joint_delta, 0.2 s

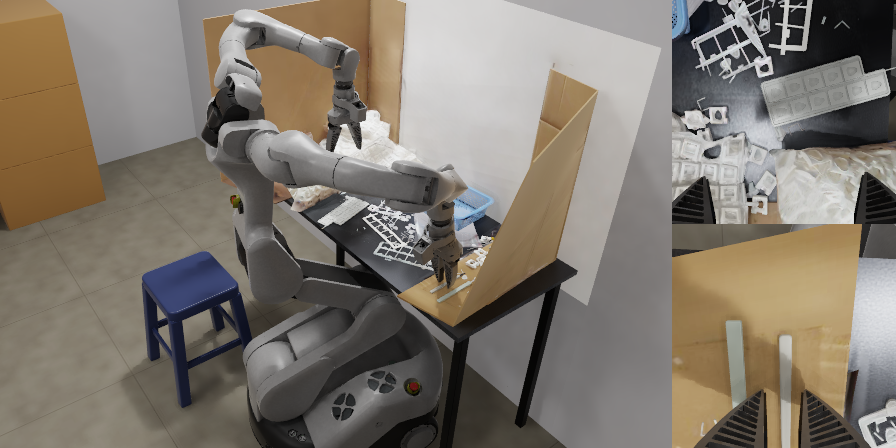R joints 20 -58 -127 -109 -50 43 37, 230 -224 19, 20 7 -98, -32 95 0, 28. L joints -65 76 153 -130 -27 62 -67, 128 344 175, 0 0 -100, -95 -31 0, 119. Base. Camera -574 -1497 1226, 28 78 -56, 94 -34 0

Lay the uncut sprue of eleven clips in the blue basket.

R509496500496507506504506 L509503497490498490511482 B500500500
